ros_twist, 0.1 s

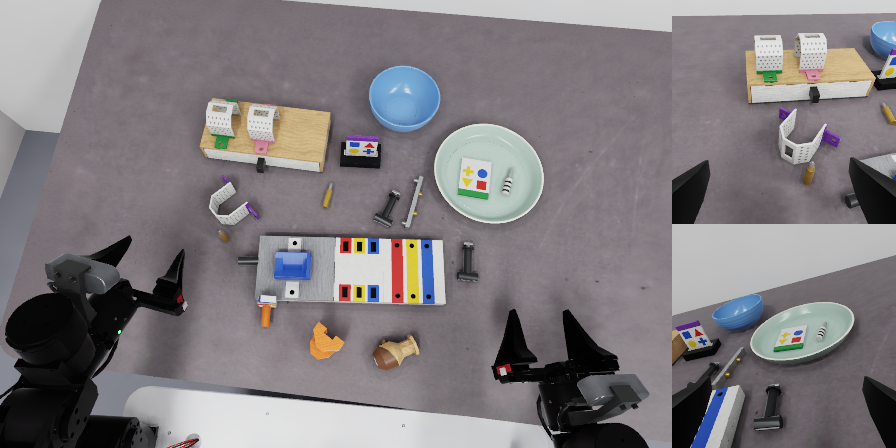R 236 -282 128, 98 17 -14, 12 -95 -30, 93. L 275 278 157, 89 -17 -43, -16 -98 6, 83. Camera 144 5 763, 31 3 -95, 9 -100 0

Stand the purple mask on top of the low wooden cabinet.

right_twist: {linear: {x: 0.000, y: 0.000, z: 0.000}, angular: {x: 0.00, y: 0.00, z: 0.00}}
right_gripper: {position: 0.093}
left_twist: {linear: {x: 0.092, y: -0.039, z: -0.033}, angular: {x: 0.32, y: 0.55, z: -0.34}}
left_gripper: {position: 0.070}
